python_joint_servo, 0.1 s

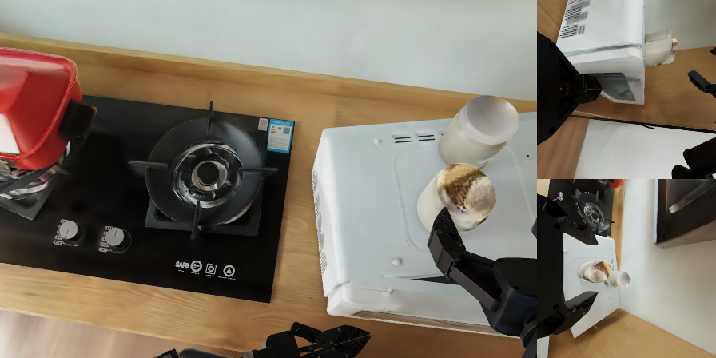R joints 7 -50 -25 -155 -124 60 -73, 371 -221 385, 79 14 -60, 16 -99 -1, 103. L joints 22 17 -40 -98 -9 -15 -16, 220 -150 111, 47 -87 -16, -88 -47 0, 0. Camera 158 -10 890, 36 8 -93, 23 -97 0
right.servo_j([0.116, -0.868, -0.438, -2.699, -2.164, 1.046, -1.265])
right.gripper.move(0.103)
left.servo_j([0.375, 0.295, -0.693, -1.706, -0.150, -0.263, -0.280])
left.gripper.move(0.000)

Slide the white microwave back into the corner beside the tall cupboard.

left.servo_j([0.356, 0.258, -0.710, -1.677, -0.165, -0.259, -0.265])
